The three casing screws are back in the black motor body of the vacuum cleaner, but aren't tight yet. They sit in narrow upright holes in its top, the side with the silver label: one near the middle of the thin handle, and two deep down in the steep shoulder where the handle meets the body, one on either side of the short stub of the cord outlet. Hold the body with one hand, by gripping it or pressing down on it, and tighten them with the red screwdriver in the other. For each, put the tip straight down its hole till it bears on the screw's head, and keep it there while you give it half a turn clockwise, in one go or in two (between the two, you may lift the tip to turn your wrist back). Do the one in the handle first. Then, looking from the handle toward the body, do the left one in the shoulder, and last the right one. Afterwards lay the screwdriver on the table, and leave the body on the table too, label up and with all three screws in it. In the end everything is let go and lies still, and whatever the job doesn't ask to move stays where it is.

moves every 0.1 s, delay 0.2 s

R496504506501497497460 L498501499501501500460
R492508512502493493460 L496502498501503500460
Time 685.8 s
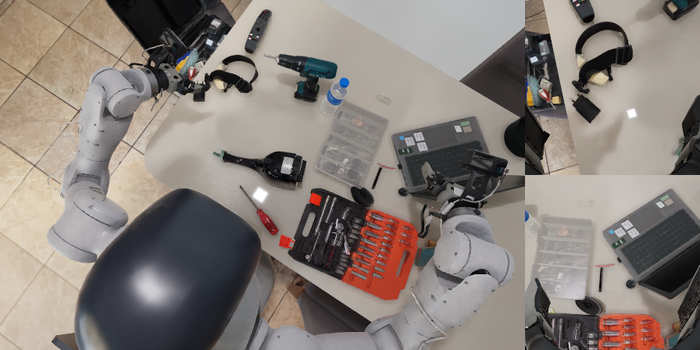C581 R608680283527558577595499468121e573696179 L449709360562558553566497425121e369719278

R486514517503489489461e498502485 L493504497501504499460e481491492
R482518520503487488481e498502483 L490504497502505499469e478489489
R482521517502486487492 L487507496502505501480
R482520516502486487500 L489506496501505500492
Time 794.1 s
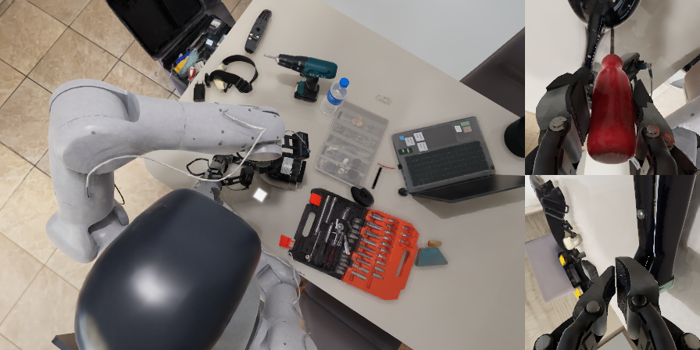C581 R465763315524553581483585450000e506735210 L496719295500600499502499400032e434609284

R500510496 L500502497503519501490e499502504
R500510496 L500502497503519501490e498502505
R500510496 L499502497501515500490
R500509496 L499502498501512500490
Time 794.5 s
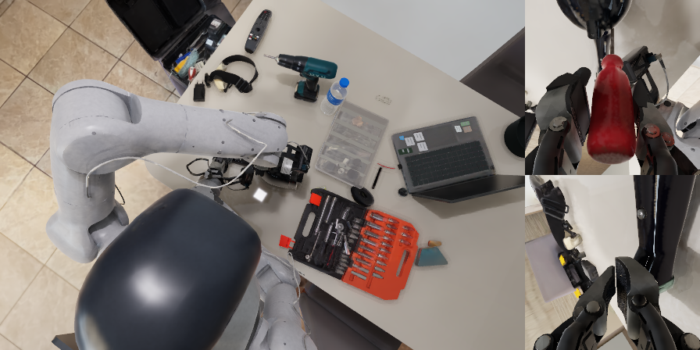C581 R465763315524553581483585450000e506735210 L497719294499600502474502403032e435609284

R500509496 L499501499501507500490
R500510496
R500510496
R500510496
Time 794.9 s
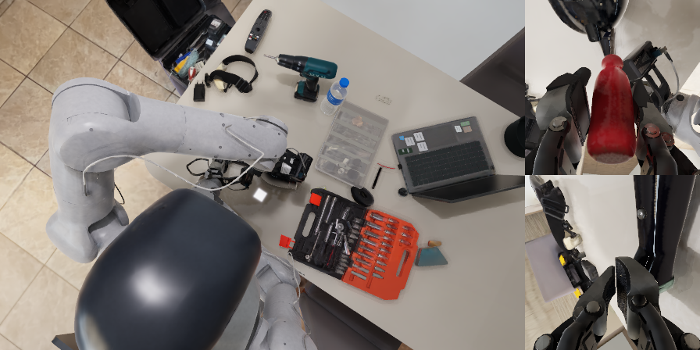C581 R465763315524553581483585450000e506735210 L497719294500600504461503408032e434609285

R500509496
R500509496
R500510496
R500510496
R500510496 L499501499500504500490
R500509496 L498501498501508500490
R500509496 L498501498501513500490
R500510496 L498501497501516501490
R500510496 L498502497501517500490
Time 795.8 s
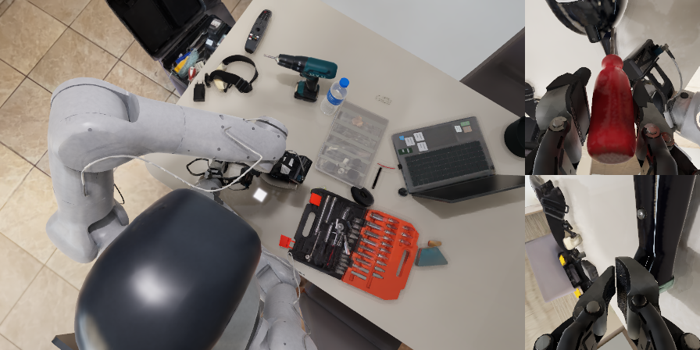C581 R465763315524553581483585450000e506735210 L497719293500600505454504411032e434609285

R500510496 L497502497502518500490
R500509496 L497502498501517500490
R500509496 L497501498501516500490
R500510496 L497502498501515500490
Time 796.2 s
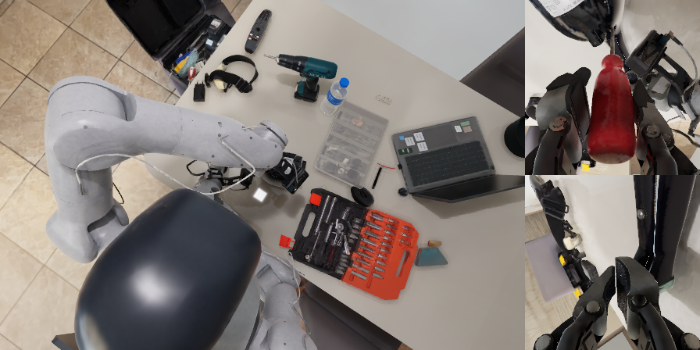C581 R465763315524553581483585450000e506735210 L496719293502600507433506426032e432609285

R500510496 L497502498501515500490
R500510496 L497502499500514500490e492505512
R500510496 L497502499500514500490e491506513
R500509496 L497502499500514500490
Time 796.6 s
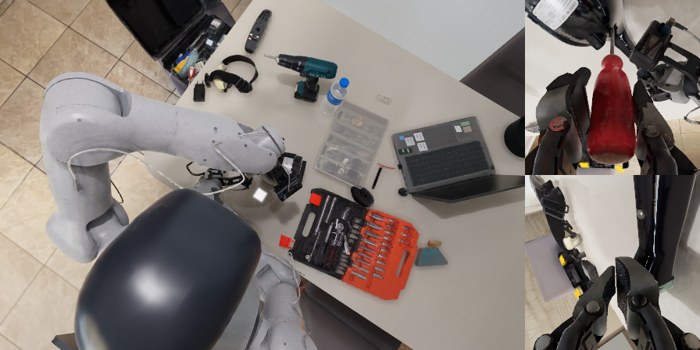C581 R465763315524553581483585450000e506735210 L496719293503600508419507442032e430609287

R500509496 L497502499501513500490
R500510496 L497502499500513499490
R500510496 L497502500500514500490
R500510496 L498502500500514500490
